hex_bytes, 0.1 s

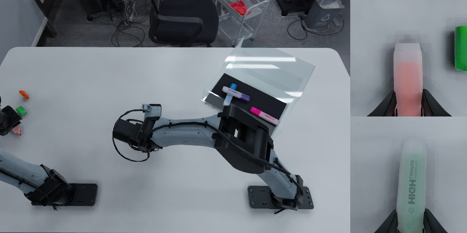R -75 705 331, 3 78 62, 100 -2 -2, 24. L -622 712 344, -31 92 26, 65 1 76, 24. Camera 733, 0 88 47, 100 0 0

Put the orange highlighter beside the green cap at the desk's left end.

7EC7F68228077F77EEE9D8007FE81B800800800E57
